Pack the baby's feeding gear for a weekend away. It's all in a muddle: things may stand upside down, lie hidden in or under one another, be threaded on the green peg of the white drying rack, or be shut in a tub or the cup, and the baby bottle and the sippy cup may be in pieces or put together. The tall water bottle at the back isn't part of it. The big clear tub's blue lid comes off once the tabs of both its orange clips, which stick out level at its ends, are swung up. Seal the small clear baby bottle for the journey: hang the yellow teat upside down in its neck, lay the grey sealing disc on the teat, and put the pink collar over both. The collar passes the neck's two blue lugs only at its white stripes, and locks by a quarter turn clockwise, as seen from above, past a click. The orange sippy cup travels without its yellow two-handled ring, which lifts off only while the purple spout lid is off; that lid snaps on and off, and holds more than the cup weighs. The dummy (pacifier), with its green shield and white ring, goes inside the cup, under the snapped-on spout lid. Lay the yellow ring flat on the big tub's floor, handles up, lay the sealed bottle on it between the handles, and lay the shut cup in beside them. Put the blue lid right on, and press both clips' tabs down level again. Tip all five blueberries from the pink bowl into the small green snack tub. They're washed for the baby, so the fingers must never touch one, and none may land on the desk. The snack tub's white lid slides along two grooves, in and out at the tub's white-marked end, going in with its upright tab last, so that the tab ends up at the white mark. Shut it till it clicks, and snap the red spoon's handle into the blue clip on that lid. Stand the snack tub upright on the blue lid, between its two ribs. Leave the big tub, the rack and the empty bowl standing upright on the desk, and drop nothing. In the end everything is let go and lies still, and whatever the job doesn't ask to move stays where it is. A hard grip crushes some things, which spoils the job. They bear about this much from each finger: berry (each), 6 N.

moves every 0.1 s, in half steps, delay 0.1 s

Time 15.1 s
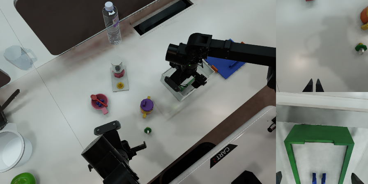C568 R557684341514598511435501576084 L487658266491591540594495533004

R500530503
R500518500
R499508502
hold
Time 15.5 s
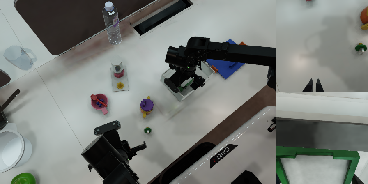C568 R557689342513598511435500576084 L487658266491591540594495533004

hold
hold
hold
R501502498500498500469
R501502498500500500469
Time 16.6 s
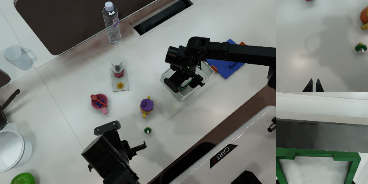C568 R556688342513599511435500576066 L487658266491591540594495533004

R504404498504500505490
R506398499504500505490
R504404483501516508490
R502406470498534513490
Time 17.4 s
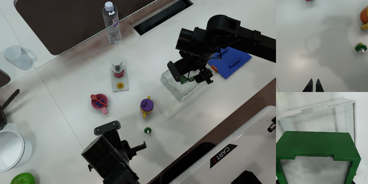C568 R554658334500599511464490593066 L487658266491591540594495533004

R483478441486578517490 L519506501503476485505
R483478441485578514490 L535512503506452470505
R483484441483578510490 L545516502508438461507
R483488441481578509490 L548516504509432460505
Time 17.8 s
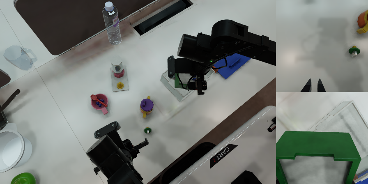C568 R551654323494600505510495599066 L491660266494592540586485548009

R483498441478578504490 L547514506507432459508
R481502440476578503490 L544514507507432459506
R481506440477578501490 L544514507505432457508
R481508440476576500490 L547514506504430456506
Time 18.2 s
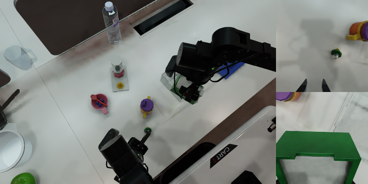C568 R547652313492600497554507584066 L500662267500591541553465577018

R480516442477576498490 L547516506501430457508
R477524442478578499490 L547516506501432457505
R477532442481578499490 L545516505499432456507
R475536441482578497490 L545516505499432456505
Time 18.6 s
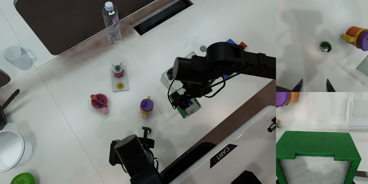C568 R545657302491599489586513549066 L509665267506590543506457590027

R474552443483578496490 L545516505497432456507
R476566444486578492490 L547514506497432456505
R474576447489574492490 L547516506495432455505
R474582450490572490490 L547516503495432455500
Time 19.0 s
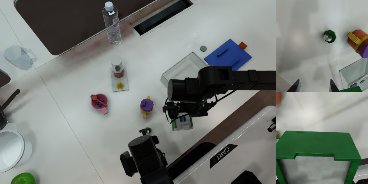C568 R542668291491599486599510504066 L518668268512589544460464584035

R476594451490570486490 L547516503492432455500
R478596451490568486490 L545516505491432454500
R485558470493544493490 L545516505489432453500
R491522489497520498490 L544516504488434455500
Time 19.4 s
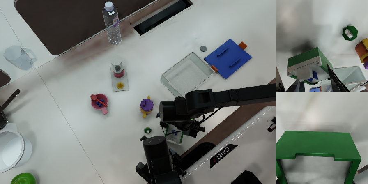C568 R539684282494599485594500465066 L528671268518587545423484562036

R494500501499508502490 L527510504492456470500
L508506503496478488500
L499504502500492497500
L498504499
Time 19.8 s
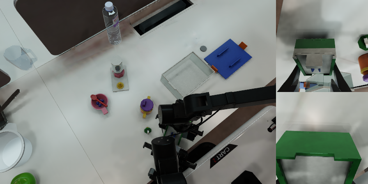C568 R538686281493599484592500460066 L532672269521586546409500542036

hold
hold
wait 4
R500508500 L504526508
R498518499 L507550517
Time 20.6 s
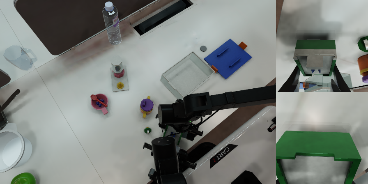C568 R538686281493599484591500459066 L532673269521586546409500541036

R497524500 L508552520
R494526501 L505540521
R497520500 L505532518
R498512499 L505528513
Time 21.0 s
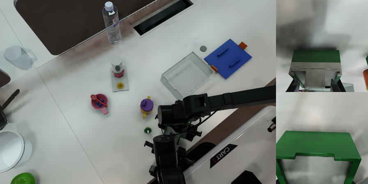C568 R537689281492598484591500459066 L534683271521587545409500541036

R500508500 L503514510
R500506500 L501504506
R500506497
R500506497 L500504497
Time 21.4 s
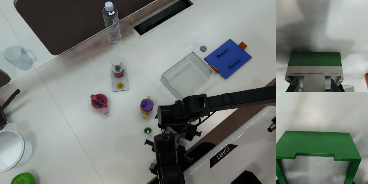C568 R537690282493599485591501459066 L534685273521586547409500541036

R500504497 L500504497
R500504497 L501504496
R500504497 L502502497
R500504497
R500504497
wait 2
L500502497497502500473
L500502497498502499473
L502502497497502498484
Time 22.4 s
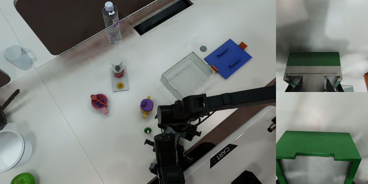C568 R537690282493599485591500458066 L534685273520586547409499541025

L500502497498500499487
L500502497498500499487
L500502497498500499487
hold
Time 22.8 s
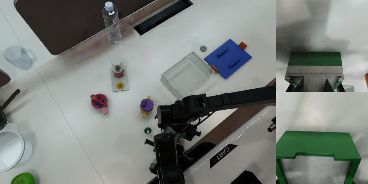C568 R537690282493599485591500458066 L534685273521586547409500541024

hold
hold
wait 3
L495502489
L492502480
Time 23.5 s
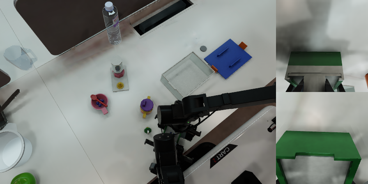C568 R537690282493599485591500459066 L534685273521586547409500542024

L484500464
R503502507 L476500451
R507502517 L469502439
R514504529509502494490 L468504431
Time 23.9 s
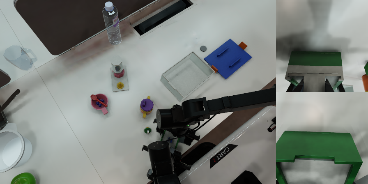C568 R535689276489597478592502460066 L531685267523585548409501542024

R522506545517502490490 L465508424494500505490
R521504544517502490490 L464508426495500507490
R515502538515502493490 L469504439497502505490
R515502535513502495490 L473504444497502505490
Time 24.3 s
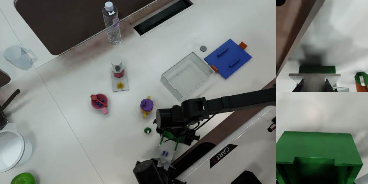C568 R535690276490597478592500461066 L526685254523585548409502541024

R515502535513504495490 L481504467498502506490
R513502534513504495490 L489502485497502508490
R511502532513504495490 L491502496498500506490
R509502529512504494490 L490502498498500506490
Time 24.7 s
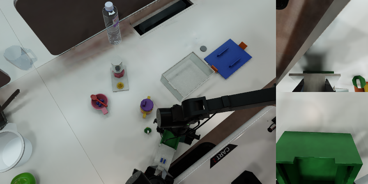C568 R536690277491597479592500461066 L524685249523585547409502542024

R508502523510504497490 L490500500498500506490
R503502507 L489498505501500506490
R496502492 L492492511507500505490
R496500492 L495492511507500505490
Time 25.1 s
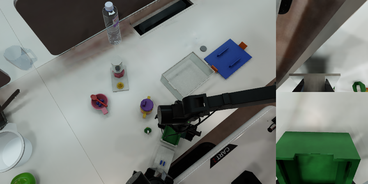C568 R537690282493598484591500459066 L523687247522587544409503541024

R496500492 L497494508
R496502492 L497496505
R496502492
R495502494
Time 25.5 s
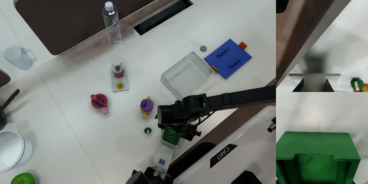C568 R537690282493598484591500459066 L523686248521586546409500542024

R496502495
R499500494
R497502493498498499514
R498502496498500499510
R497498490496500502506
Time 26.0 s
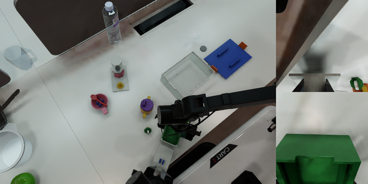C568 R538691283494599487591500459072 L523686249521586546409500542024

R494488481489498505500
R494488481490498503500
R495488487493498503500
R499472494 L467490501
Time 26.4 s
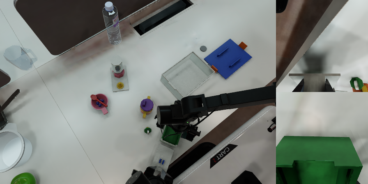C568 R537691282494599485591500459076 L523686249521586546409500542024

R502456501 L433480502
R502444504 L410492517
R505446506 L403508530502506501490
R507470505 L430530527502506504490
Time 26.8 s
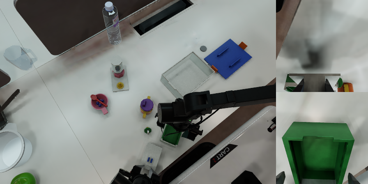C568 R537683282493598484591500459076 L509684251521587545408502539024

R505490503 L461544517504506505490
L489542505
L497532500
L500516500
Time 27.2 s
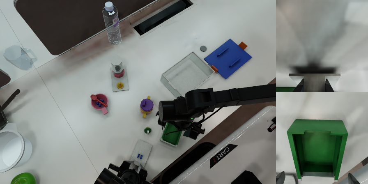C568 R538680282493599484591500459076 L502691253521587545409500542024

L503506500
hold
L504502498
L504502498
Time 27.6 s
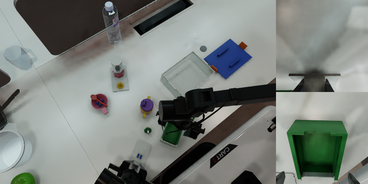C568 R538680282493599484591500459076 L502692254520586546409499542024

L504502498
hold
hold
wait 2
L501502498498498499514
